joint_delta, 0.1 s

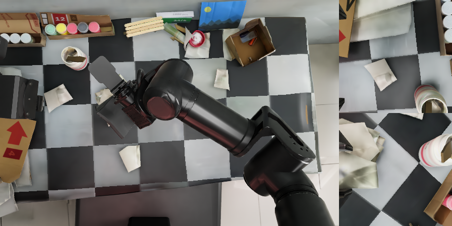R joints -32 -12 57 -85 -80 68 -49, 380 41 68, 24 18 -95, 60 -80 1, 55. L joints -43 56 -58 -88 128 72 61, 375 301 135, 0 0 -100, -18 -98 0, 105. Camera 301 -29 872, 1 -7 -100, -10 -99 7

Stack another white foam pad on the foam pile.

R535517493490477482436489 L500500500500500500500501
